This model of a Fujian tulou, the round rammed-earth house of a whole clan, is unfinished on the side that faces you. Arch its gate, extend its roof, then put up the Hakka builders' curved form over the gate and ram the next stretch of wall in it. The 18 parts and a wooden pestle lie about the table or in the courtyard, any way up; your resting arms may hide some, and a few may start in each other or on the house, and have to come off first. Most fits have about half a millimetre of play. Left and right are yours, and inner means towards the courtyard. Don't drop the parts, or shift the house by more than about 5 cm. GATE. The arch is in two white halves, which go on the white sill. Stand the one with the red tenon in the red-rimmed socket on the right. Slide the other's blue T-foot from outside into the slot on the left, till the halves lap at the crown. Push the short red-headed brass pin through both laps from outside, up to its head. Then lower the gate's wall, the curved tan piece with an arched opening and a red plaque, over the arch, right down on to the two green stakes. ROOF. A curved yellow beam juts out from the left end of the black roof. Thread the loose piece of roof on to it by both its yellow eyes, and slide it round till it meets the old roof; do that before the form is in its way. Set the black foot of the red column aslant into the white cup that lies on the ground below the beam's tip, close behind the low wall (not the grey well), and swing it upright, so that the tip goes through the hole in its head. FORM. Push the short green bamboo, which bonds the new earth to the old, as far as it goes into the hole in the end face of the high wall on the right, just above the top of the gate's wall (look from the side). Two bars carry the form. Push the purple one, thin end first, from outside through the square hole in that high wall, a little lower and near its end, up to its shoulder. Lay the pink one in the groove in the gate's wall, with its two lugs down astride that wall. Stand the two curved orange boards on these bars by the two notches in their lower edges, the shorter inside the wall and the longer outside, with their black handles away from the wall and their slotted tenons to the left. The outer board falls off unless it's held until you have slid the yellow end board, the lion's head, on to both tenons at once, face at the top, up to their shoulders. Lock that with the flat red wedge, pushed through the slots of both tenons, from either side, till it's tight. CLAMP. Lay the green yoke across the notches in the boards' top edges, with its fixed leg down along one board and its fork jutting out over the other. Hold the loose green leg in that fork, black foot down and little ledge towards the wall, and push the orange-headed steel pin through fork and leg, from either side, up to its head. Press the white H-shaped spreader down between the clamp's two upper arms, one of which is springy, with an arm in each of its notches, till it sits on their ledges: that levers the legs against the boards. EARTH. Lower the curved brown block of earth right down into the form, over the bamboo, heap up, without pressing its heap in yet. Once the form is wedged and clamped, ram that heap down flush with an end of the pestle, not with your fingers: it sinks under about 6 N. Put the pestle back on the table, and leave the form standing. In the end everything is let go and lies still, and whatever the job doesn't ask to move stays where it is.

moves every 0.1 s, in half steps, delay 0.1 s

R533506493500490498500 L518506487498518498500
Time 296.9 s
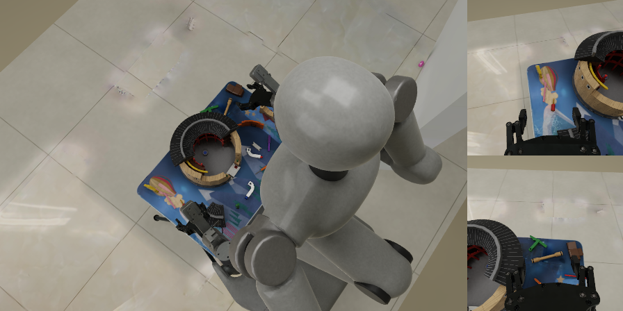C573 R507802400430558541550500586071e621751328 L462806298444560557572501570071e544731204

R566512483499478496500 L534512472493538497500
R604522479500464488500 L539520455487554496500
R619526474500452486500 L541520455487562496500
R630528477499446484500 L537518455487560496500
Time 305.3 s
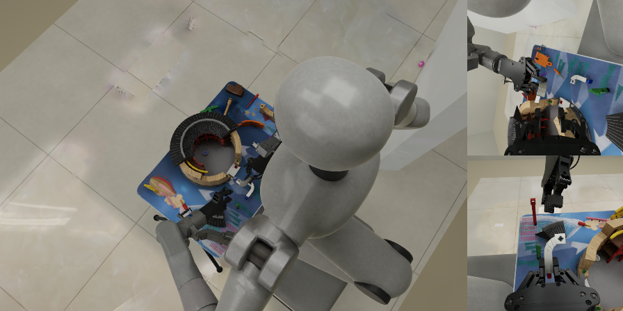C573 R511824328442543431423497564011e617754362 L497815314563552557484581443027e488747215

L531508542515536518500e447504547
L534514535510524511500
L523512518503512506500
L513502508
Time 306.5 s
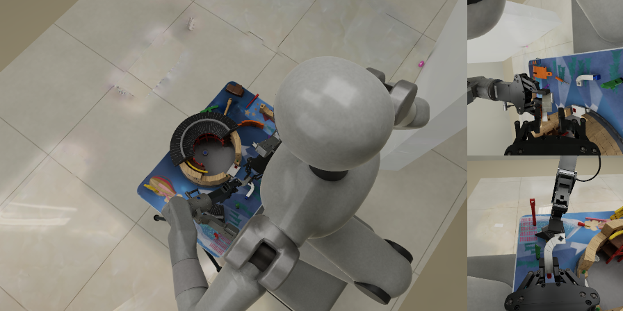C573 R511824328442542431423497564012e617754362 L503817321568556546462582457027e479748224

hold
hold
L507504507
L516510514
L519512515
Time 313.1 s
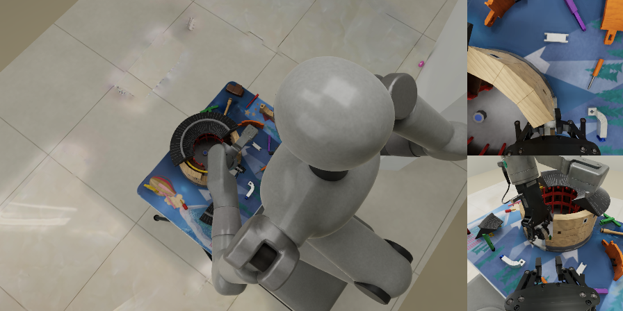C573 R532827351406534498497500600021e637740336 L502846348514597521583500444016e496765258

L500506500
hold
hold
hold
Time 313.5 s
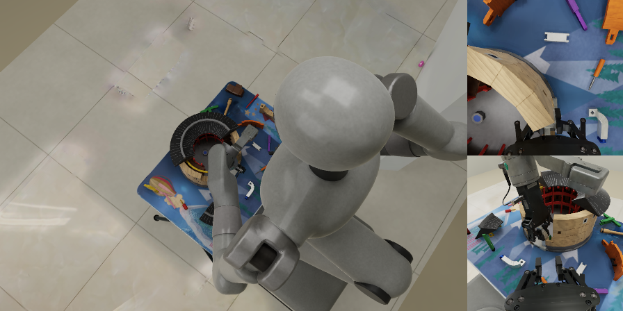C573 R532827351406534498497500600021e637740336 L502847348514597521583500444016e496766258

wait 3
L500500500500500500514
L498500500
L500500500500500500510
hold
hold
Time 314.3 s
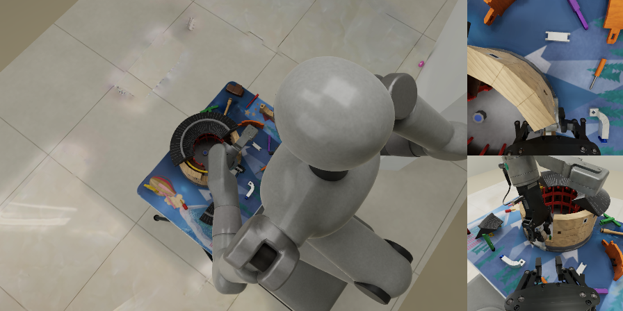C573 R532827351406534498497500600021e637739336 L501847348513597521583501444027e496765258

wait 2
R518492521 L502482500
R534482545 L502464500
R533484541 L498468500
R532482537 L499472492
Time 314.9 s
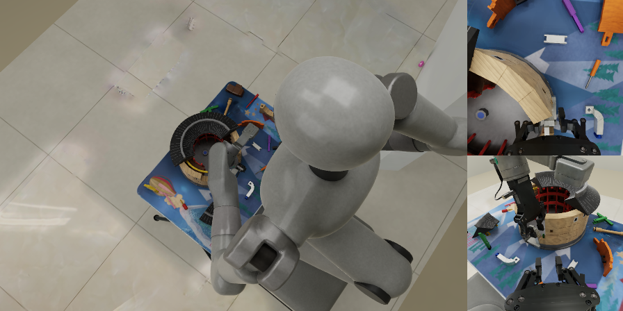C573 R536826356406534498498500600021e639737339 L502843349513597521583500444027e495765257

R535480543 L503468483
R525486530 L508470474500502500495
R509496507 L511476468500502500495
L515484457
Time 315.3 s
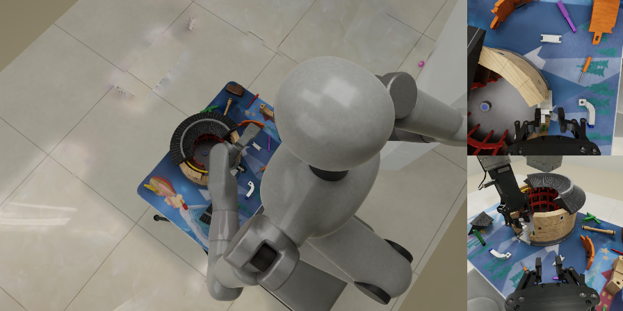C573 R541823363406535498498500600021e642734343 L503836345513597521583501444025e493764253

L519486452
L524498439500502498500
L525508431
L518510446500502498500
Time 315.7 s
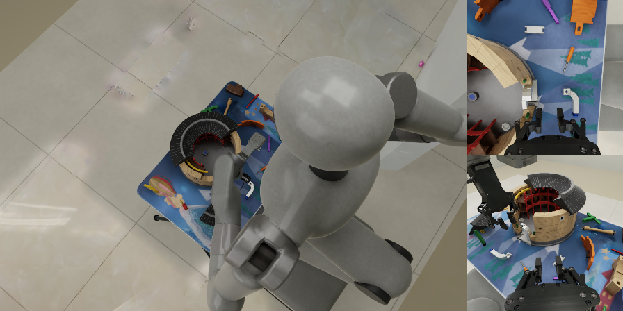C573 R541823363406534498498500600021e642734343 L507835335514597521582501443023e494763244

L513518455
L512526460
L515530455500500498500
L508522464
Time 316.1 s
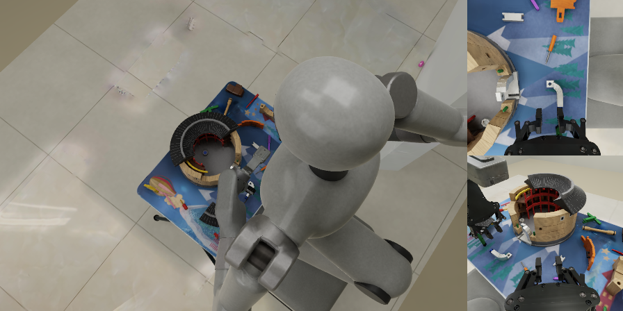C573 R541822363406534498497500600021e642734343 L511839326515597521581501442023e497762235

L502514477
L500516490
L499518494
L501518494
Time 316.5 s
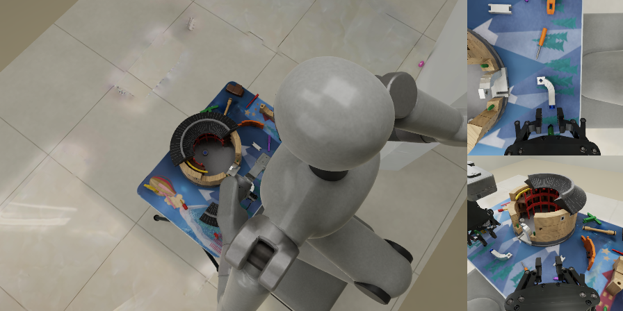C573 R541823363406534498497500600021e642734343 L512842322515597521581500441023e499761232

L501514496
L500512498
L498512498
L498512500
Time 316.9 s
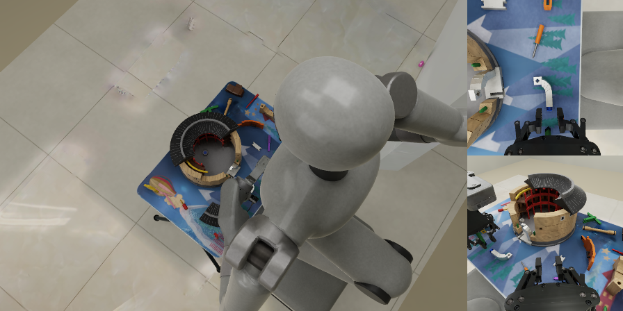C573 R541823363406534498497500600021e642734343 L513845321515597521581500441023e501761231

L500512498
L500508500
L498504500
L496500501
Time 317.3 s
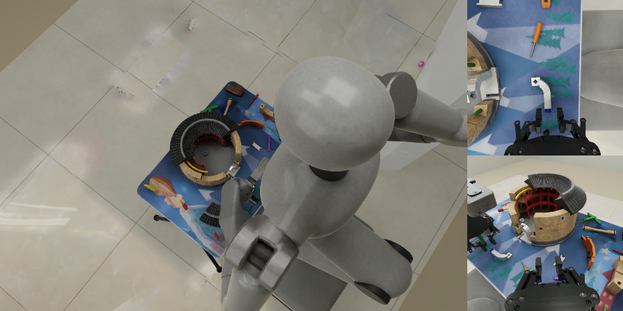C573 R541823363406534498497500600021e642734343 L513847321515597521581500441023e502761231

L496500501
L494500501
L496500501
hold
hold
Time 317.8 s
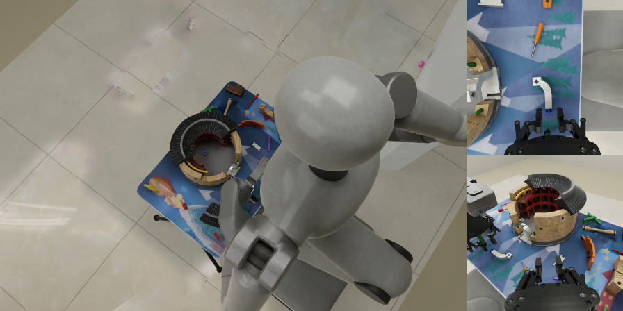C573 R541823363406534498497500600021e642734343 L513847321515597521581500442023e501761232

hold
L487480520502500500500
L474460541504500497500
L460440567509498494500
L456434580511496494500
L457454572510498496500
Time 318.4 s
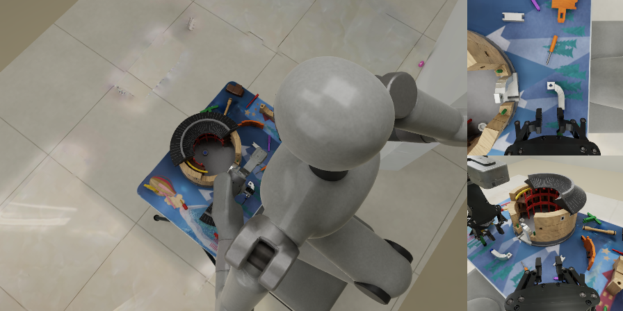C573 R541823363406534498497500600021e642734343 L508839329518595524582499442023e498762236

L462480555506498499500
L470494537504498497500
L477494532
L482496523
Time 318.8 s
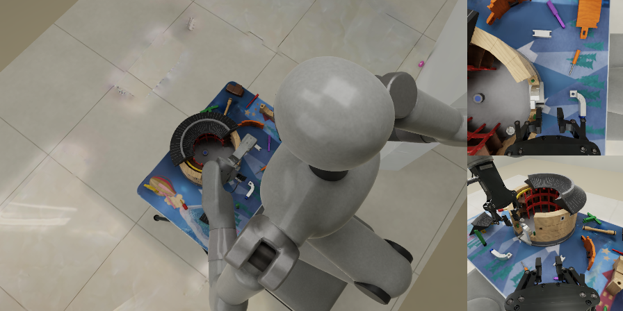C573 R541823363406534498497500600021e642734343 L502835339520594529582500443023e494763243

L491504518
L496510513502500500500e489498510
L496510513e489498508
L497510507
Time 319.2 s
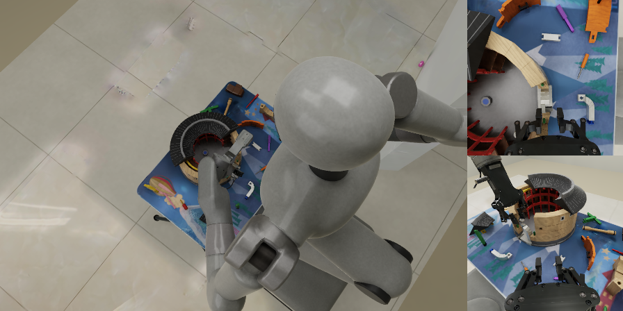C573 R541823363406534498497500600021e642734343 L499836343520593530583500444023e493763246

L501510508
L506508509
L506508509
L503508508
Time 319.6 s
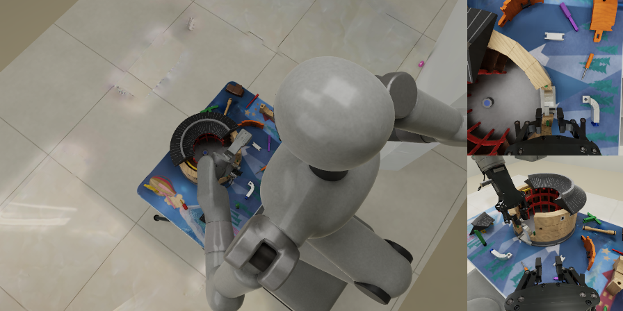C573 R541823363406534498497500600021e642734343 L498838344520593530583500444023e492763247

L505504503
L504500501
L504500501
L504500501
L506500501
L504500501
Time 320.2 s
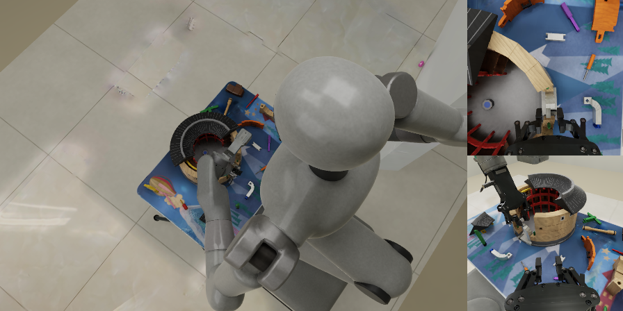C573 R541823363406534498497500600021e642734343 L499838345520593530583500444023e492764248

hold
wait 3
L503514504504498497500
L505526507505498495500
L505528505503496493500
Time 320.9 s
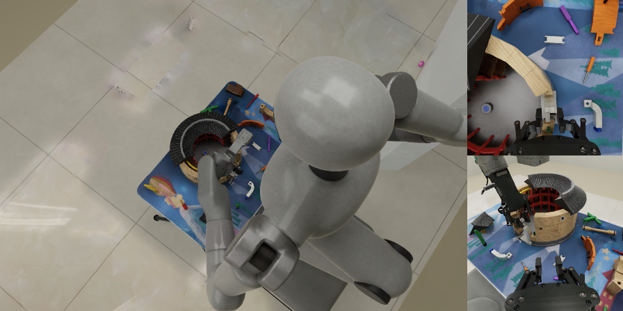C573 R541823363406534498497500600021e642734343 L500840346521593531582500443023e493764248

L501520506
L499516504
L499512504
L499512504
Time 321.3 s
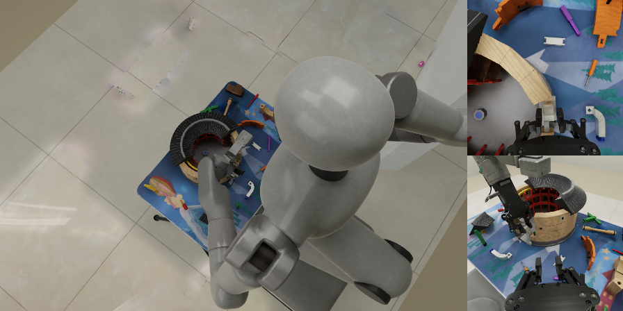C573 R541823363406534498497500600021e642734343 L501844347523592532583499444023e495765250

L499510504
L498510502
L498510502
L498506502
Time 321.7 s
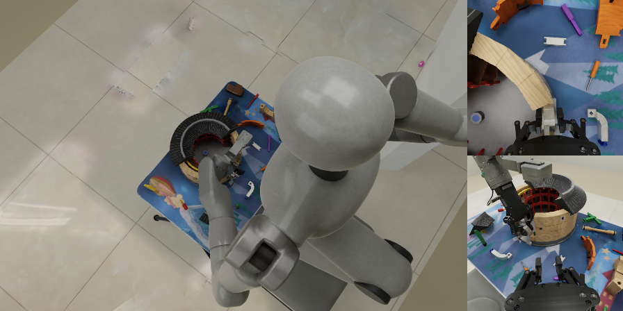C573 R541823363406534498497500600021e642734343 L501846347523592532583499444023e496765251

L498504502
L496502503500498500477
L496500501500498500477
L496500501500498500485
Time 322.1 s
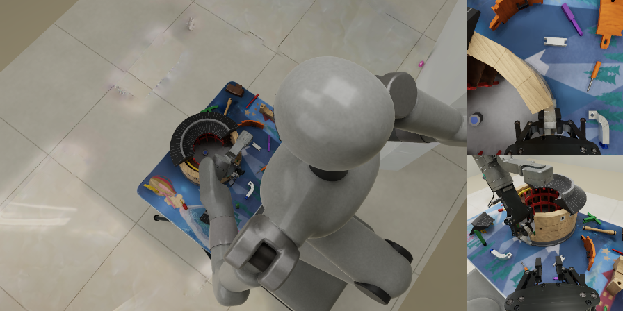C573 R541823363406534498497500600021e642734343 L501847348523592532583499445016e496765252

L496500501500498500485
L496498501500500500485
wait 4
L500502502491500508490
L505502503480502515490
L505502505482504515490
L503502504493504507490
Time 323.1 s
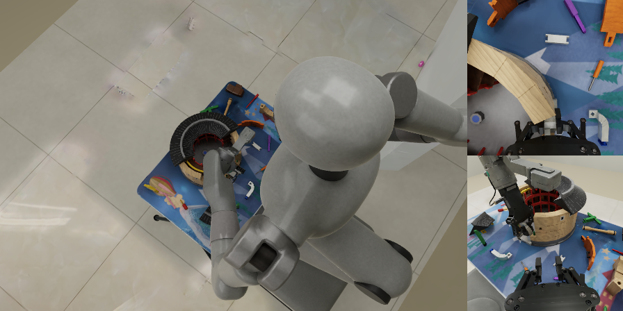C573 R541823363406534498497500600021e642734343 L501847348517595525583499445016e496765255

hold
hold
hold
L500500500500500500514
hold
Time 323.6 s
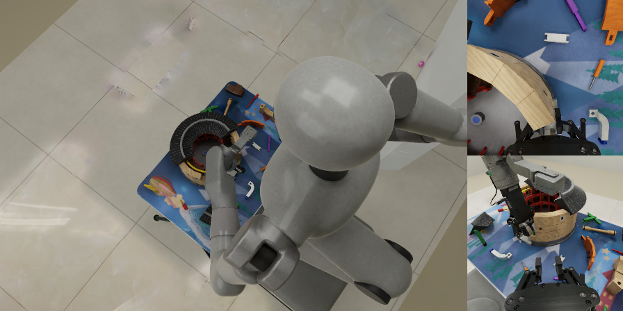C573 R541823363406534498497500600021e642734343 L501847348516596523583500444016e495765257

L500500500500500500510
hold
hold
hold
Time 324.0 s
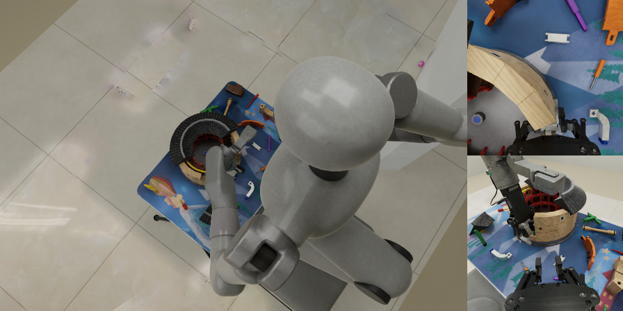C573 R541823363406534498497500600021e642734343 L501847348516596523583500444027e495765257

hold
L500482500
L500464500
L501456496
L502458489
L507466479500502500495
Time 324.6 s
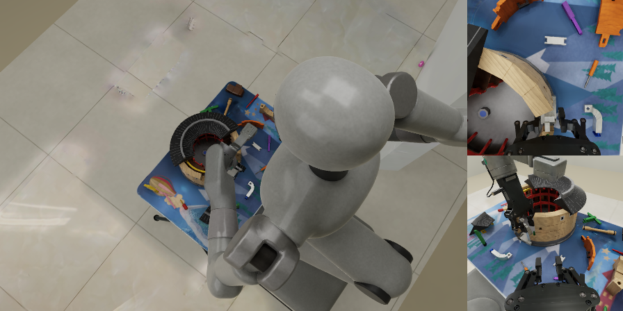C573 R541823363406534498497500600021e642734343 L502840348516596523583500444027e493764255

L510472472500502500495
L519482454
L523488444
L527502433498502500500
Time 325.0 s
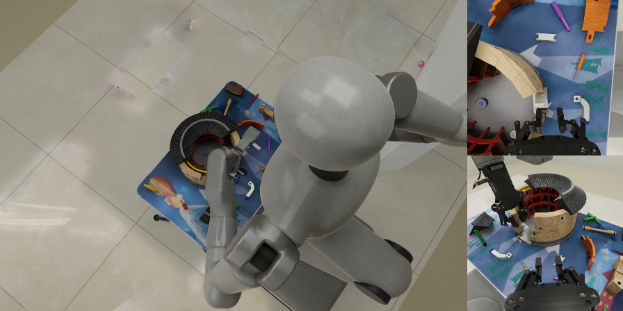C573 R541823363406534498497500600021e642734343 L504835342516596523583500444023e492763248

L527510431498504502500
L523510444
L522518450
L519526454
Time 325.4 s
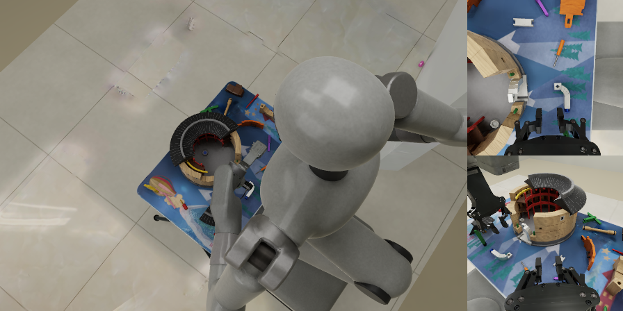C573 R541823363406534498497500600021e642734343 L508836330515596522582501442023e494762238

L517526457
L509520466498500500500
L504512477
L502514489
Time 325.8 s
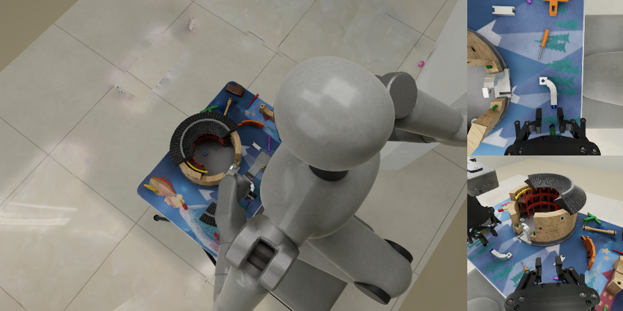C573 R541823363406534498497500600021e642734343 L512841322515596522581500442023e497760232

L501518496e520504497
L502518498e520504499
L504514497
L502512498
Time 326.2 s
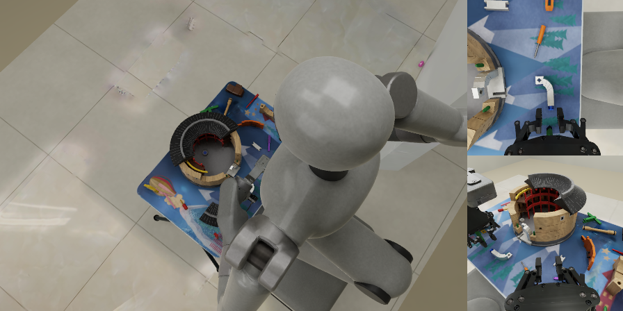C573 R541823363406534498497500600021e642734343 L512844321515597521581500441023e500761231

L500512498
L502510500
L500510500
L500508500
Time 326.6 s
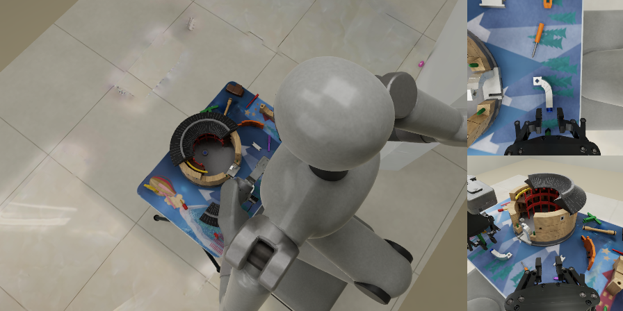C573 R541823363406534498497500600021e642734343 L513847321515597521581500441023e501761231

L498504500
hold
hold
hold
hold
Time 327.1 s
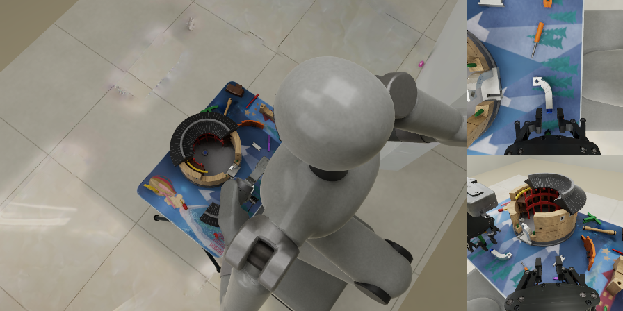C573 R541823363406534498497500600021e642734343 L513847321515597521581500442023e501761232

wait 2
L487480520
L476460540502500498500
L465440569508500497500
L462432579508498497500
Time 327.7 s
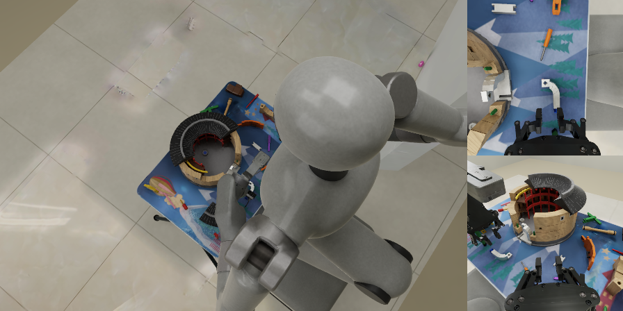C573 R541823363406534498497500600021e642734343 L510842326517596522581499442023e498762235

L457452574508498499500
L461478557
L467494536502498500500
L475494531
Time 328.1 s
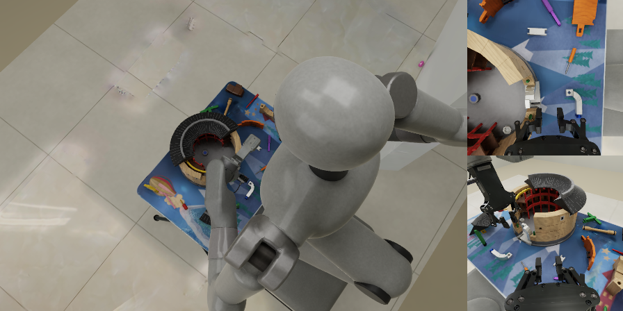C573 R541823363406534498497500600021e642734343 L503835338518595526582500443023e493763243

L483496521
L489504518
L494510513
L496510511502500500500
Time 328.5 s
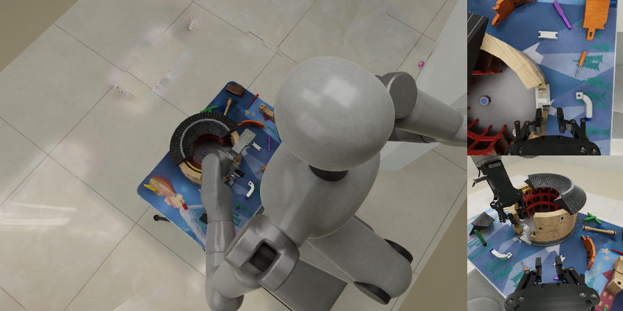C573 R541823363406534498497500600021e642734343 L500835342518595526582500443023e492763247

L496510511e489498508
L495510509e487498508
L495510505
L499510504
